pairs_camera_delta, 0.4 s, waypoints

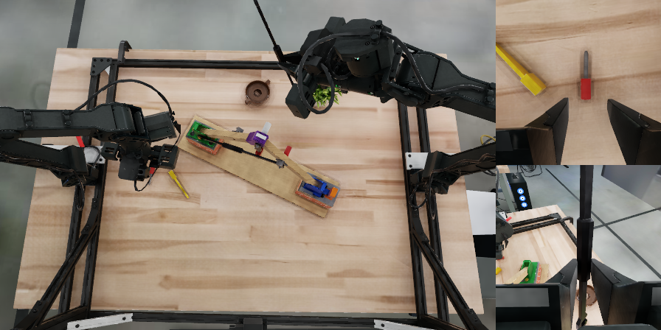R 75 -201 636, -75 -33 57, 48 -87 12, 13. L -272 -6 886, -2 38 93, -99 -16 4, 36. Camera 913, 0 -23 -97

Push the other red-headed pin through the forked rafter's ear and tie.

R: rotation rx=+0.0 ry=-0.1 rz=-0.1 grip=-13 | L: position x=-1 y=+13 z=+33 rotation rx=+0.0 ry=+0.1 rz=+0.4 grip=+1
